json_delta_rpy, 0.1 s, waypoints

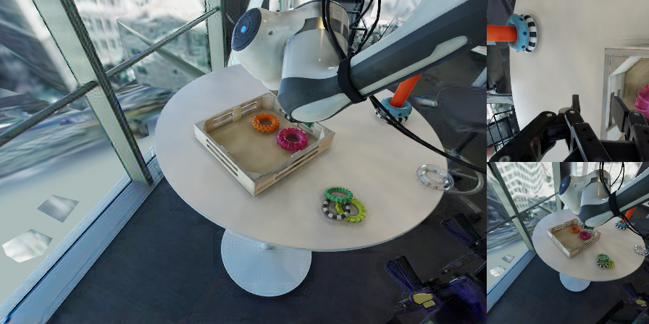R 668 83 114, 7 -71 -70, -7 69 -72, 40. Camera 290 524 479, 60 -34 -73, -48 -88 1

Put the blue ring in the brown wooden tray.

{"arm": {"position": {"x": -16.3, "y": -66.1, "z": 1.7}, "rotation": {"roll": 1.7, "pitch": 0.0, "yaw": 0.8}}}
